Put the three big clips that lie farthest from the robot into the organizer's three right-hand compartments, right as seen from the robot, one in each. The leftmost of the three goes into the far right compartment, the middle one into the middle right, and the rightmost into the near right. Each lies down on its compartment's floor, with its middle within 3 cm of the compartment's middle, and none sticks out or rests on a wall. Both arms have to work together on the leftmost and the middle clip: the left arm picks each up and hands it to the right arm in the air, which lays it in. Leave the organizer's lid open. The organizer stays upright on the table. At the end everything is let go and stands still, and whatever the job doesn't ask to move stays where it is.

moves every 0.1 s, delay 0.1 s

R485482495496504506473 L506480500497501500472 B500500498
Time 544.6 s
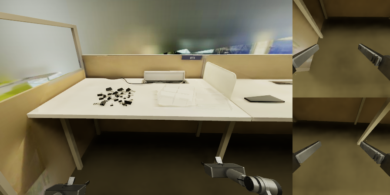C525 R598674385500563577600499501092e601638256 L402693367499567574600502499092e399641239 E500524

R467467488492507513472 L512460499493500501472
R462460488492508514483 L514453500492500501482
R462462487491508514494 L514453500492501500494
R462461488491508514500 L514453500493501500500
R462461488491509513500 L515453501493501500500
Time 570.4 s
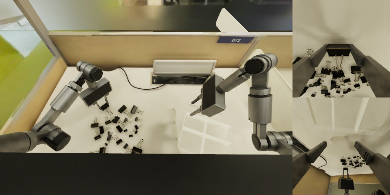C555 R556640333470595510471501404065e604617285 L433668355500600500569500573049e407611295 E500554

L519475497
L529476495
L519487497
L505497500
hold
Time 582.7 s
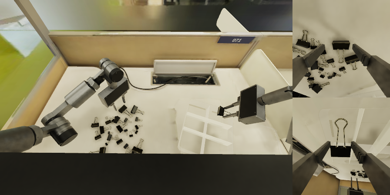C555 R603653334474594523461512409048e624623263 L459664352500600500564500577064e417605300 E500554

R497505502 L501504501
R495510503498499500490 L502507502
R494511504 L502508502
R495509504499499500490 L502507502
R497511502498499500490 L501505501
R499513500 L501505500
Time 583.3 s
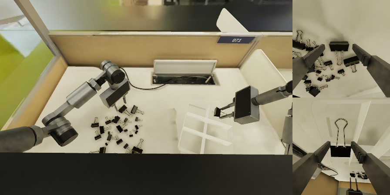C555 R601658335474594520463509408048e622623263 L460667353501600500563499577064e418605300 E500554

R500513500498500500490 L501505500
R500514500 L500505500
R500514500498500500490 L500505500
R500514499497500500490 L500505500
R500513500 L500505500
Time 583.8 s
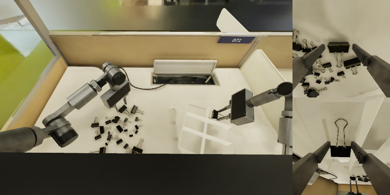C555 R601665335474595516463505407048e622624262 L460670353501600500563499577064e418606299 E500554

R500513500498500500490 L500505500
R500512499497500500490 L500507500
R500510500 L500508500
R500505501499500500514 L500504500500500500460
R500502500499500500509 L500501500500500500460
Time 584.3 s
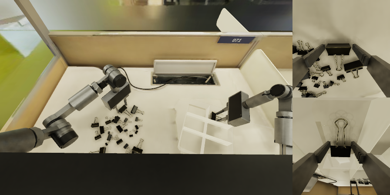C555 R601671335474596513463502407049e621624262 L460673353501600500563499577059e418607299 E500554

R499500500500500500505 L500500500500500500460
R499500500 L500500500500500500460
L500500500500500500460
L500500500500500500460
hold
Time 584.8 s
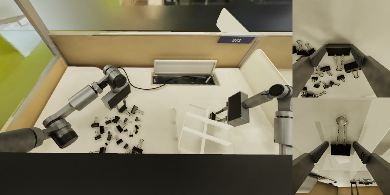C555 R601672335473596512463502407057e621624263 L460673353501600500563499577050e418606299 E500554

R500486500502500500500 L500490500
R500471500503500500500 L500480500
R500466501504500500500 L504476499
R500467501506500500500 L508475499
R496478501504500500500 L509483499
R491488501502500500500 L509491499
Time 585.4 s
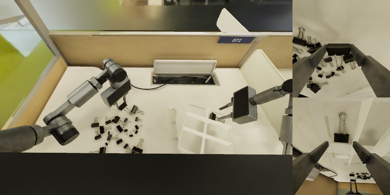C555 R600658335474595519463508407057e622623264 L462663352500600500564500577050e420604300 E500554

R489491501 L509493498
R489492501501500500500 L509493498
R489491501502500500500 L509493498
R489491501 L509493498
R490492501 L509494498
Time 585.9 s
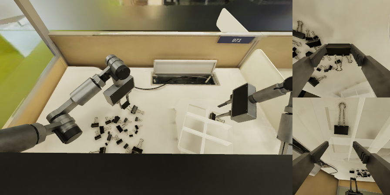C555 R595653335473594521463510408057e619623266 L467659351501600500564499577050e423602301 E500554

R489496501 L511497499
R486499501 L513499500
R485500501 L514499499
R486500501 L514499499
R486500501 L514500500
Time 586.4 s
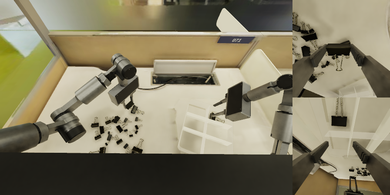C555 R588651336473594521463510408057e616624269 L474658350501600500564500577050e428600302 E500554

R486499501 L514500500
R486499501 L514499499
R487500501 L513499499
R474488502504499500508 L514487500505496497490
R461475504508499499508 L516475501509491495490
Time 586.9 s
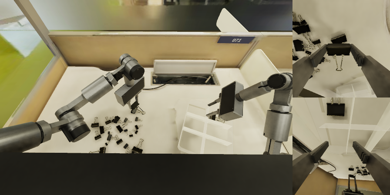C555 R580650337474594522463512408059e610624271 L481657350502600502563498578050e433597301 E500554

R456471504508498498500 L517472500510491493490
R457472504508498498500 L517471500511492493490
R457471504508498499500 L516473499510491493490
R456471504508498499500 L516472499510491492490
R456471504508499498500 L516472500510491491490
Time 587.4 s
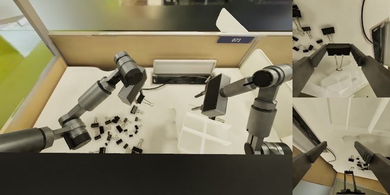C555 R554634339476590537467528410065e594621280 L491640351514596525544472585050e435602297 E500554

R457471504508499498500 L516472500510492491490
R456471504508498498500 L516472499509493492490
R456471504508498498500 L516472500507493493490
R457470504508498498500 L516471500504496496490
R457470504508498498500 L516471499
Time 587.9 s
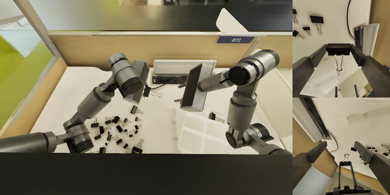C555 R533619342478585548470541414065e579613289 L499626351522589540529455585050e439603294 E500554

R460468506505499499500 L522464496
R463465508 L527459494
R478478504 L517475495
R495493501e491495499 L505493499
Re495501497 L500500500
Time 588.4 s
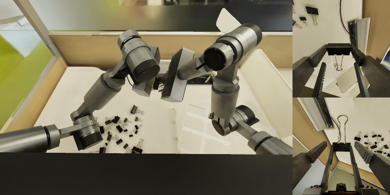C555 R516605345479582553472546416065e565602295 L509610348522589541529454584050e449592296 E500554

hold
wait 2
R499502501
R498504501
R498505501
R498504502
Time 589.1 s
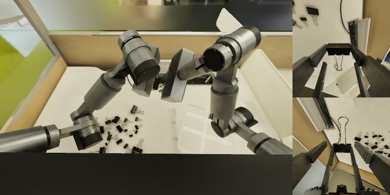C555 R516606345478582553471546416065e564603294 L509610348522589541528454584050e449592296 E500554

R498503502e492504492
R498503501e491505491
R498504500
R499504501
R498504502
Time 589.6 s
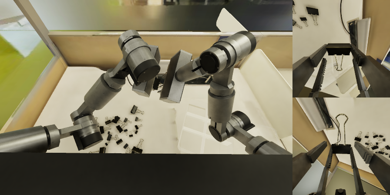C555 R515608345479582553471546416065e562605291 L509610348522589541528454584050e449592296 E500554

R498504501
R499503501e494503493
R499503502e493503493
R498503501
R499502501
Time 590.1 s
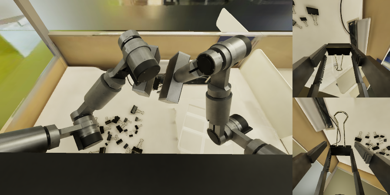C555 R515610346479582553471547416065e561606289 L509610348522589541528454584050e449592296 E500554

R500501501500500500460
R500500500500500500460
R500500500500500500460
R500500500500500500460
R500500500500500500460
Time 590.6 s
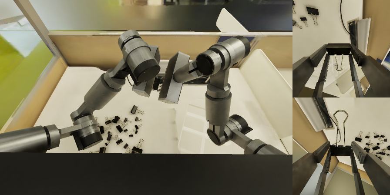C555 R515611347479582553471546416050e561606289 L509610348522589541528454584050e449592296 E500554

R500500500500500500460
hold
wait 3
L500501500500500500515
L500501500500500500515
L500500500500500500511
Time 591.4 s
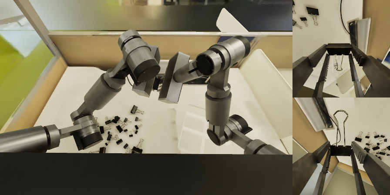C555 R515611347479582553471547416050e561606289 L509610348522589541528454584059e449592296 E500554

hold
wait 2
L488485496
L476470492
L485481496
L496496499e495496506
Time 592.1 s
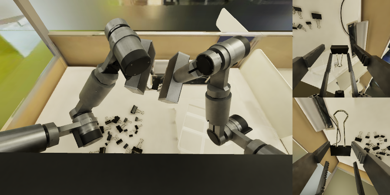C555 R515611347479582553471547416050e561606289 L503604347522589540528454585064e449590297 E500554

Le495497505
hold
hold
hold
R505506500498500500490e504503500
R521523499493501501490e517512497
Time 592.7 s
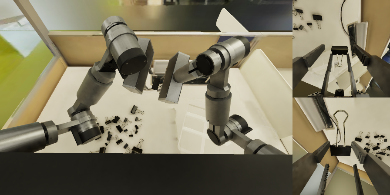C555 R515611347479582552471546416050e563607288 L502603346522589540528455585064e448589299 E500554

R541542496488501502490e534523493
R560556490485502503490e549531486
R575563481483503504490e561534477
R584563470483503504490e569533468
R590556462484504503490e573527460
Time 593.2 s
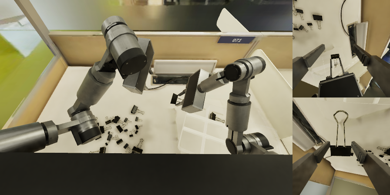C555 R543637340474592531467522408050e584620280 L502603346522589540528455585064e448589299 E500554

R588543456487503502490e570518455
R582531455490502501490e565510454
R569519458493501500490e555502458
R552510466495501499490e542497467
R531504480497501499490e525497481
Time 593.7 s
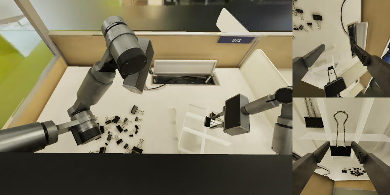C555 R587656316473595512463501407050e617627258 L503603346522589540528455585064e448589299 E500554

R512501493e509498493
R502501499
hold
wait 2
L496504501499500501500e497500502
L484514502496501503500e486504506
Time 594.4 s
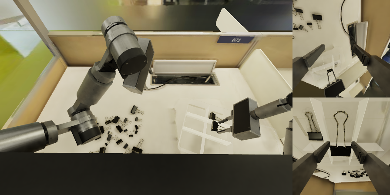C555 R591656314473596512462501407050e622626254 L502604346522589540528455585064e446590299 E500554

L467527502493501504500e471509511
L451535502490500506500e458512514
L438539500488500508500e448511514
L430537496487500508500e441509512
L425532492487500507500e437506509
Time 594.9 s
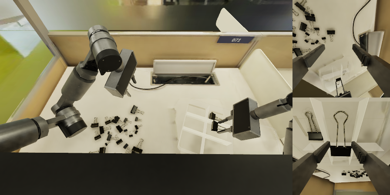C555 R591656314473596512462501407050e622626254 L479620347513596524534473590064e427594305 E500554

L425526488487499507500e437502505
L430519485488499507500e442498502
L440512485490499505500e450496499
L455507487492499503500e462496498
L473503491496499502500e478497498
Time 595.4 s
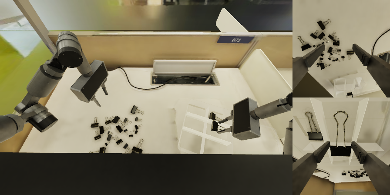C555 R591656314473596512462501407050e622626254 L443631340501600502534497594064e398595307 E500554

L490500497e491499499
hold
hold
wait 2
R500506500
R501512500
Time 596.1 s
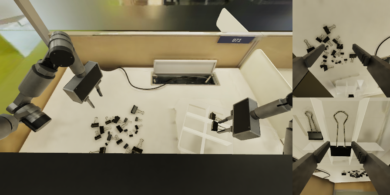C555 R591656314473596512462501407050e622626254 L438631339500600500533499594064e393594307 E500554

R501513499
R500513500
R500512500
R501512499
R500513500
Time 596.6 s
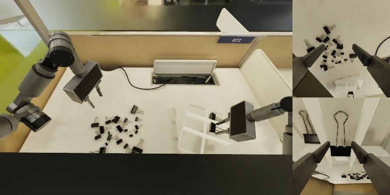C555 R591662314473596512463502407050e622627250 L438631339500600500533499594064e393594307 E500554

R500514500
R500514500
R500511499
R500509499
R500509500
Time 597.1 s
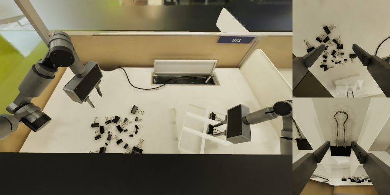C555 R591670314473596512463502407050e622628246 L438631339500600500533499594064e393594307 E500554

R500506500500500500514
R500502500500500500509
R500500500500500500505
hold
hold
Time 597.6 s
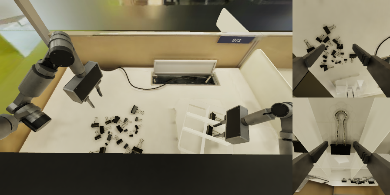C555 R591671314473596512463502407059e622628245 L438631339500600500533499594064e393594307 E500554

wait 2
R500486500
R500471500
R500466501
R500467501
R485469506502500500500
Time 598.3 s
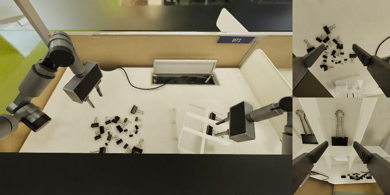C555 R590661314473596511463501407059e621627252 L438631339500600500533499594064e393594307 E500554

R470469510504500500500
R461470512503499501500
R457470514501499502500
R456469515500498502500
R457470514500498502500
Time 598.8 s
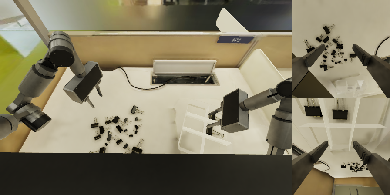C555 R573644320471595515463504407059e610624270 L438631339500600500533499594064e393594307 E500554

R457470514501499502506
R456469514501499502506
R456469514500498502500e473478532
R456470514500498503500e474476529
R457470514
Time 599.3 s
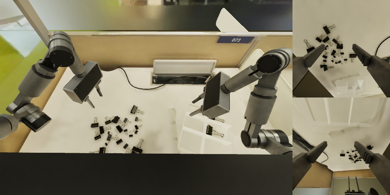C555 R549628327467593514465502406064e594615288 L438631339500600500533499594064e393594307 E500554

R457470513500499502500
R475482507
R494495502
hold
hold
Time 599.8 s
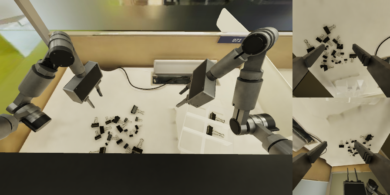C555 R535618332464592514467501406064e583606296 L438631339500600500533499594064e393594307 E500554

hold
R496501501e499500500
R485504504500498501500e496499500
R472507507499497502500e491498501
R460512510498496502500e487496501
R450517512497496502500e485495502
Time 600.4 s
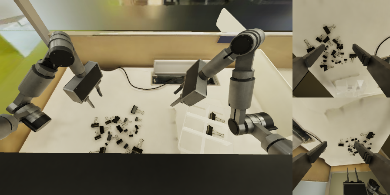C555 R527621334463592512469499405064e581606296 L438631339500600500533499594064e393594307 E500554

R443522511497497503500e483494501
R441529511498497502500e481494500
R442535510e480493500
R447539510499500500500e480493500
R453542510500501499500e480492499
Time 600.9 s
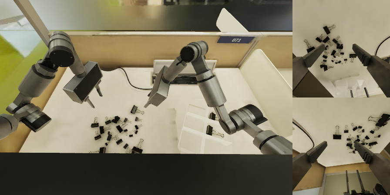C555 R494639342459591506474494404064e570602297 L438631339500600500533499594064e393594307 E500554

R462542512501503498500e482492499
R471541513502503498500e483493499
R479536513503503498500e486494498
R486530512503503498500e488495498
R492522510503503498500e491496499
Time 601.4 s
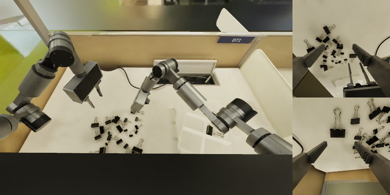C555 R480658348463592511469498405064e562599296 L438631339500600500533499594064e393594307 E500554

R497513507e495498500
R499504502e498499500
hold
hold
hold
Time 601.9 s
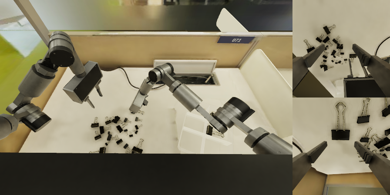C555 R479663350465593513466501406064e560598296 L438631339500600500533499594064e393594307 E500554

hold
R500506500
R499512500500501500500
R499514501
R499514500
R499513500500501500500e493506490
R500510500e492506490
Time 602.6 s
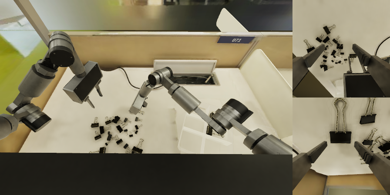C555 R478669351465593514465501406064e559599294 L438631339500600500533499594064e393594307 E500554

R499508499
R499508500
R500504500500501500460
R500501500500501500460
R500501500500500500460
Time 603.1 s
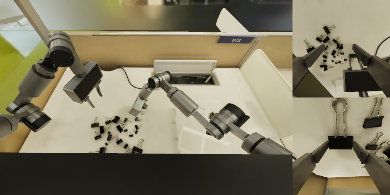C555 R478673351465593514464501407052e557601292 L438631339500600500533499594064e393594307 E500554

R501500500500500500460
R500500500500500500460
R500500500500500500460
R500490500
R501480500
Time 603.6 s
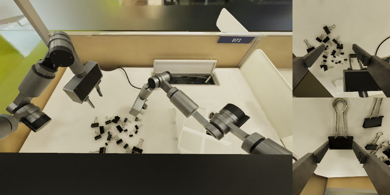C555 R478671350465593514464500407050e558601292 L438631339500600500533499594064e393594307 E500554

R504476499
R508475498
R518476494e509512495
R528477492e513518491
R535476485501501498490
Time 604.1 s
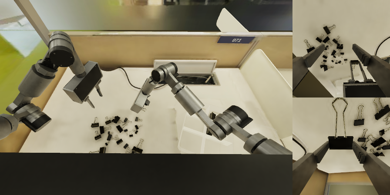C555 R485658348465593514464500407050e562604292 L438631339500600500533499594064e393594307 E500554

R538472479503501496490
R539472478503500496490
R538471478503500496490e508513489
R539470478503501496490e503511488
R538471478503501497490
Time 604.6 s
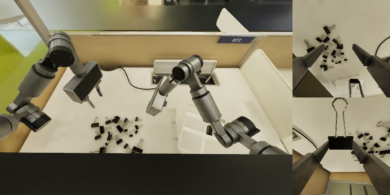C555 R504643337471594519464508407050e569611288 L438631339500600500533499594064e393594307 E500554

R538470478503501497490
R538470479503501496490
R537470479503501496490e496498500
R538470478503501496490e493497500
R521484487
